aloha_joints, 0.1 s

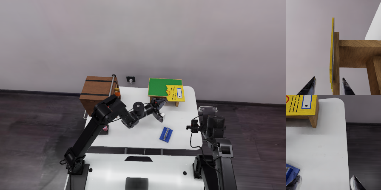R joints -1 25 32 -48 -1 0, 200 -307 229, 74 -1 -67, -1 -100 0, 56. L joints -46 141 66 77 13 91, 379 -141 128, 52 -85 0, -1 0 -100, 31. Camera -185 -49 1007, 57 4 -82, 3 -100 -2
[-0.795, 2.463, 1.145, 1.339, 0.219, 1.593, 0.35, -0.011, 0.433, 0.558, -0.846, -0.010, -0.008, 0.64]

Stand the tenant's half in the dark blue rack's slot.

[-0.795, 2.465, 1.148, 1.342, 0.234, 1.599, 0.34, -0.011, 0.435, 0.559, -0.846, -0.011, -0.008, 0.63]
